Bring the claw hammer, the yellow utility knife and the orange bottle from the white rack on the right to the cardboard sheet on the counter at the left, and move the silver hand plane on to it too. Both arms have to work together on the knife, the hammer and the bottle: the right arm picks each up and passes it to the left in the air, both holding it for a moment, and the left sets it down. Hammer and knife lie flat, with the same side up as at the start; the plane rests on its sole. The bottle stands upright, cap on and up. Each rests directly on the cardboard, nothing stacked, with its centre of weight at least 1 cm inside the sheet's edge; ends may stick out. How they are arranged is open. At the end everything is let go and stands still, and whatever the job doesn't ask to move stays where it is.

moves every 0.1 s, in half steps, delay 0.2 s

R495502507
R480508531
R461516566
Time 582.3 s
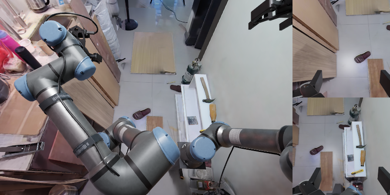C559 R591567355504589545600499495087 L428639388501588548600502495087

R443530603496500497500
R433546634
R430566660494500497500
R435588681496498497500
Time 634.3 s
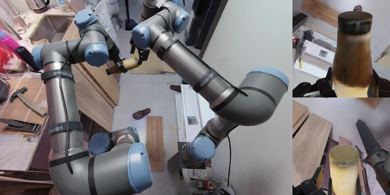C559 R487635389470594484546500411083 L470644383528595515454500589055

R504486501 L496492499
R502496500
hold
hold
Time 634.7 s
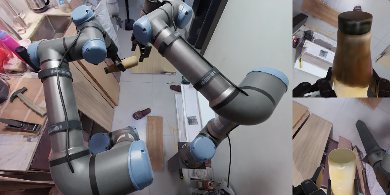C559 R488632390470594484546500411083 L469642383528595515454500589055

L491502504
L464510517500498508490
L421522538499496518490
L373534555499494528490
L331544565495494536490
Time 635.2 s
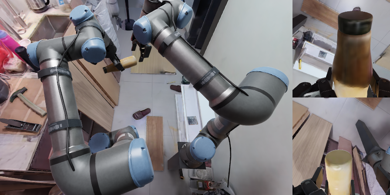C559 R488632390470594484546500411083 L463644386524596515453498588055

L294548564492492543490
L259554557487490548490
L229552543484486552490
L206548523479484555490
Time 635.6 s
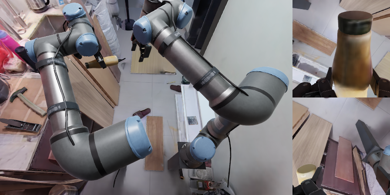C559 R488632390470594484546500411083 L428652397498599511450490586055

L195544498473482556490
L190538469467482557490
L196532439461480554490
L210524411458476551490
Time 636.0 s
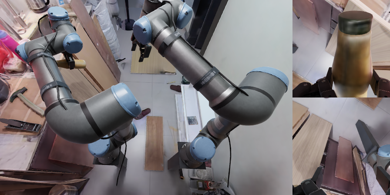C559 R488632390470594484546500411083 L373661399464593493446485582055

L232518389455474544490
L262512371454472540490
L294506363454474536490
L330502359455474530490
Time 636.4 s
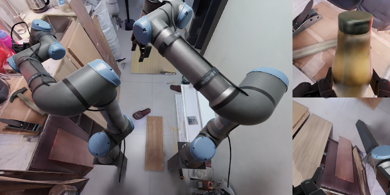C559 R488632390470594484546500411083 L323665380442572462437490577055

L363502366459474525490
L395502378464476519490
L422500399471480515490
L447498425478484510490
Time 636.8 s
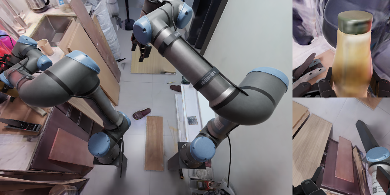C559 R488632390470594484546500411083 L295665355440548436426497567055

L470500454485490505490
L490498480493496503490
L499498496
hold
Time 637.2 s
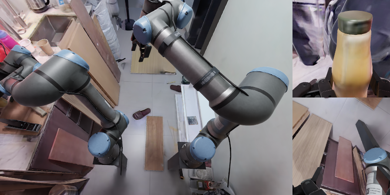C559 R488632390470594484546500411083 L288665345443538427422501562055

hold
hold
hold
R499504504498502500500
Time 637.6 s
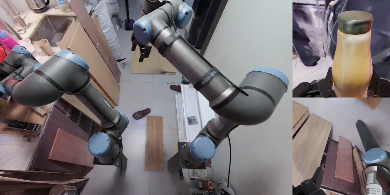C559 R488632390470594484546500411083 L288665345443538427422501562055

R503516515498508498500
R508536532496516497500
R517560550495524495500
R526580564493534493500
R536598576492542490500
R548616587492550490500
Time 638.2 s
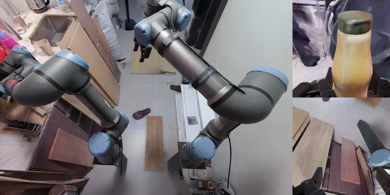C559 R491640397470594486533497406083 L288665345443538427421501562055

R562634591490556490500
R578648592490562490500
R597662590488568488500
R614674583486574487500
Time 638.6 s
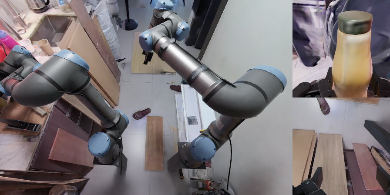C559 R502663413472595491499490400083 L288665345443538427421501562055

R633682572486578489500
R648688557486582489500
R661690539486584489500
R672690519486588489500
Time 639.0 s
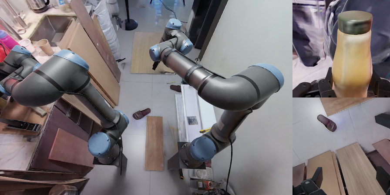C559 R525695427475597496452484414083 L288665345443538427421501562055

R682688496486590489500
R685682471486592489500
R686674446485592491500
R682664423487590491500
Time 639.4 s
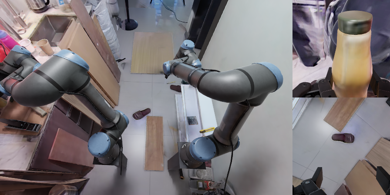C559 R557729428481598500412483456083 L288665345443538427421501562055

R676652402487590491500
R663636383489590492500
R649620370489588494500
R633604359491586494500
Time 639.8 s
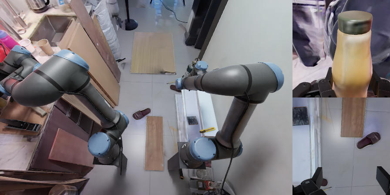C559 R590757412487599502402487513083 L288665345443538427421501562055

R618588352491582494500
R601574348491578492500
R586560352491574494500
R570546357493568495500
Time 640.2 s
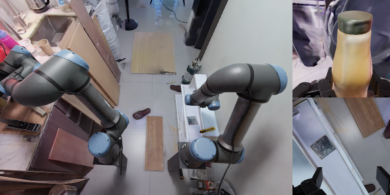C559 R613774385492600503422492562083 L288665345443538427421501562055

R557534364493562497500
R544526376495556495500
R533518392494550497500
R524512407496542497500
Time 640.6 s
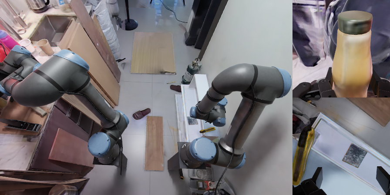C559 R624780360496600501452497588083 L288665345443538427421501562055

R516508426496532497500
R511504445496524497500
R506504469498514498500
R503502486500506500500
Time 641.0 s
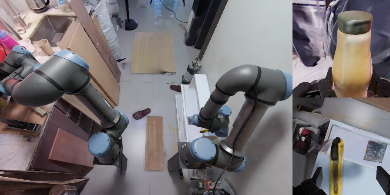C559 R627782346498600500474500596083 L288665345443538427421501562055

R501502496
hold
hold
hold
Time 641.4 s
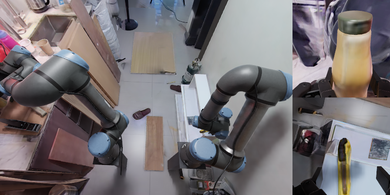C559 R628782344498600500476499597083 L288665345443538427421501562055

R500506498498500500472 L500514500
R502512498498500500472 L500524500
R504516499500502500473 L498534500
R504516499500502500489 L498536500
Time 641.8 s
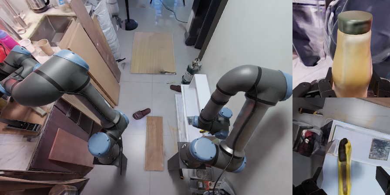C559 R628783344498600499476500597067 L288667345443538427421501562055

R502512498 L498530500
R502512498 L500530500
R504512499 L498530500
R504516499 L500536500
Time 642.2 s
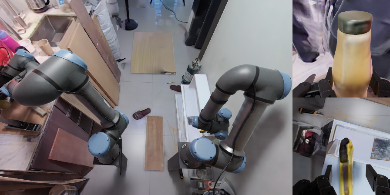C559 R628785344498600499477500597055 L288672345443538427422501562055

R504516499 L498536500
R504514499 L500530500
R502512498 L498524500
R502512500 L500520500
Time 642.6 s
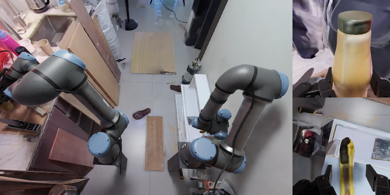C559 R629788344498600499477500597055 L288678345443538427422501562055

R500512500 L498522500
R500512500 L500522500
R500512500 L498522500
R500514500 L500520500
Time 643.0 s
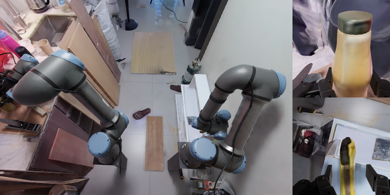C559 R629790343498600499477500597055 L288681345443538427422501562055

R500514502 L498518500
R500516500 L500516500
R500512500500502500488 L498514500
R500508500500502500488 L500512500
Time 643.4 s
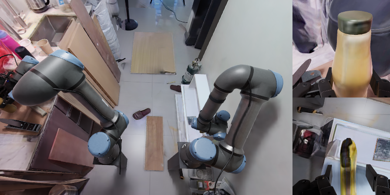C559 R629792344498600499477500597055 L288684345443538427422501562055

R500502500500500500460 L498508500
R500500500500500500460 L500506500
R500498500500500500460 L498504500502500500521
R500500500500500500467 L500502500502500500521
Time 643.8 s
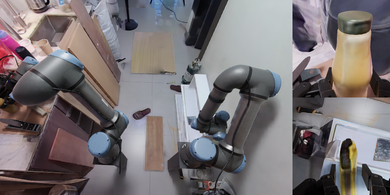C559 R629793343498600499477500597032 L288685345443538427422501562055

R500500500500500500473 L500502500502500500521
R500500502500500500473 L500500500500500498516
R500500500500500500473
hold
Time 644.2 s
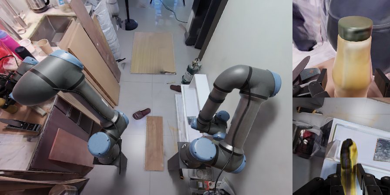C559 R629793343498600499478500598026 L288685345443539427422501562076

hold
hold
hold
hold
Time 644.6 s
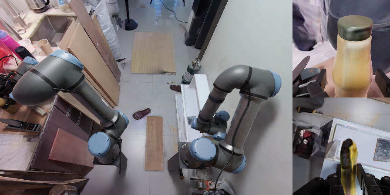C559 R629793343498600499477500597026 L288685345443539428422501562076

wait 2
R498492500 L505498507500500500507
R498484500 L510494512500500500507
R496474501 L513484517500500502507
R498472502 L513478517
R496470501 L513474517
R496472501 L513474517
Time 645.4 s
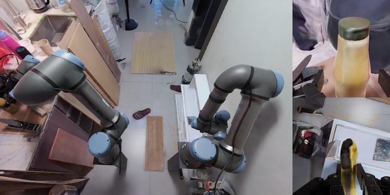C559 R629789343498600499478500597026 L290683347443539427421501562083

R496472501 L513474517
R496472501 L513474517
R498470502 L513474517
R496470501 L513474517
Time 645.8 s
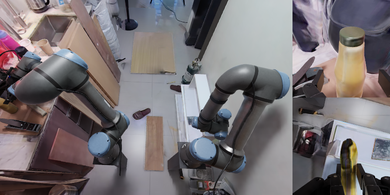C559 R628784343498600499478500597026 L292678350443539427421501562083

R496470501 L513474517
R496472501 L513476517
R498484502 L508484512
R500494502 L503494505
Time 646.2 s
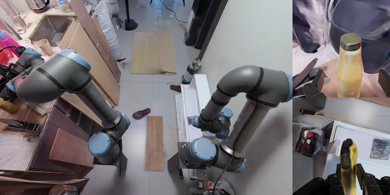C559 R627779343498600499478500597026 L295674353443539427421501562083

hold
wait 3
L505500507500500498500
L515500525505504493500
L532498555512510488500
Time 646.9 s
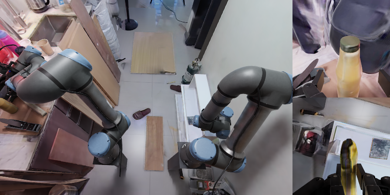C559 R627778343498600499478500597026 L295673354443539427421501562083

L555494582520518481500
L582490605523522476500
L609486623526526468500
L639480635529530465500
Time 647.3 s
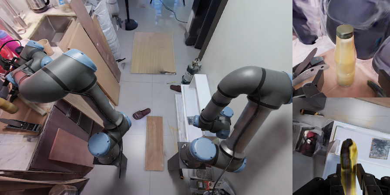C559 R627778343498600499478500597026 L304672367442552437428502569083

L671474637532532459500
L704466633533534455500
L733456620532534451500
L759446603530534449500
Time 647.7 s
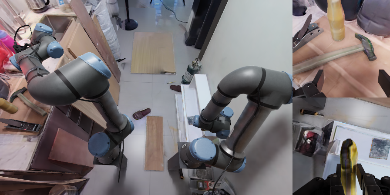C559 R627778343498600499478500597026 L334668391448576461443504582083

L776438580529534446500
L783430553525534446500
L785424524522532447500
L775418498518530448500
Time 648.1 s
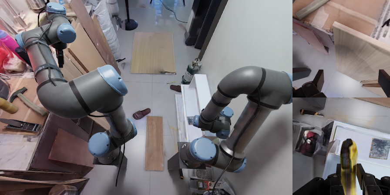C559 R627778343498600499478500597026 L383658407472595486464503593083

L759418477515526452500
L733420464513524456500
L701428453512520461500
L662438454508516469500
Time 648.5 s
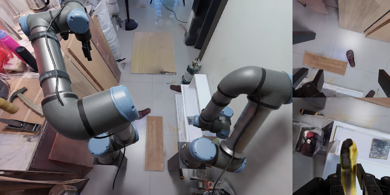C559 R627778343498600499478500597026 L431643405501600498482502598083

L620452460505512476500
L572470475503506486500
L531486488501502494500
L507496497
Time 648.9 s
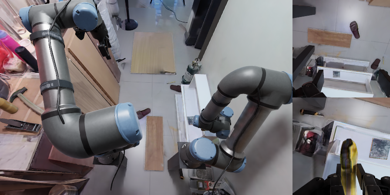C559 R627778343498600499478500597026 L455634397517598502490500600083

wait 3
R499500506500498500490
R495498524502490500490
R488496551504478501490
R479490579506466503490
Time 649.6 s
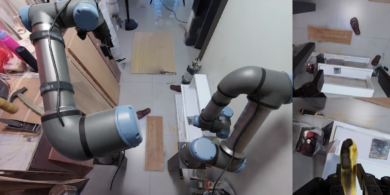C559 R627778345498600499476500597026 L456633397518598502490500599083

R467484608507456503490
R455476630507446503490
R439466649510438502490
R420454662511430504490
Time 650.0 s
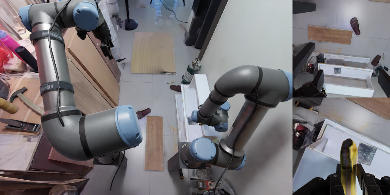C559 R621776362496600502452496587026 L456633397518598502490500599083

R396438671513422505490
R371424675513416505490
R347406670515410505490
R325390660515408505490
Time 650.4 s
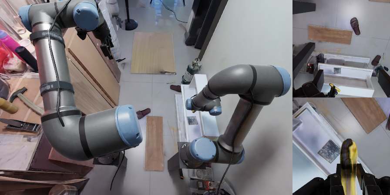C559 R604766393491599506417489554026 L456633397518598502490500599083

R301370643517404505490
R283354621519402506490
R270340594519402506490
R265328567519402506490
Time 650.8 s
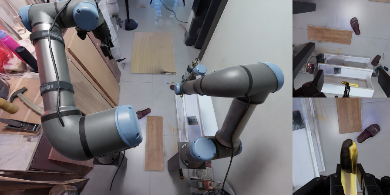C559 R569745419483598508401483496026 L456633397518598502490500599083

R263320536519404506490
R269312506521404508490
R279310476520408510490
R297314453520414510490
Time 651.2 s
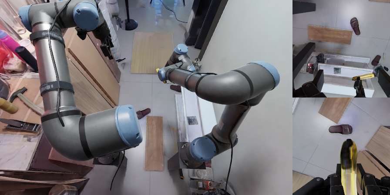C559 R525713428474596507424484437026 L456633397518598502490500599083

R317320434518420510490
R340330420518424510490
R364342413517432509490
R389360411515440509490
